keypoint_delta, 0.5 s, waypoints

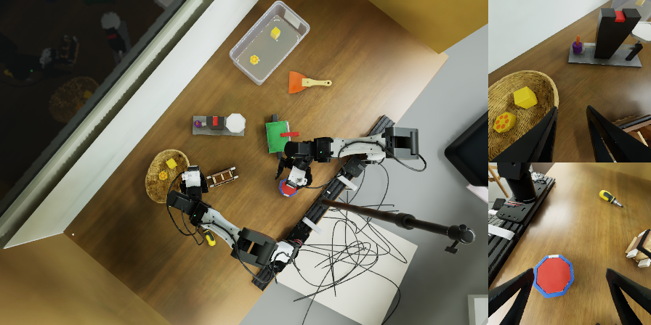R 171 1308 0, -41 62 -67, -89 -12 43, 92. L -196 1324 42, -9 61 79, 100 3 10, 38. Camera 1424, 0 100 6, 100 0 0

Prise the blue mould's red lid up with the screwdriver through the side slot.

R503536494524499498506487472 L522479416475507505433492471
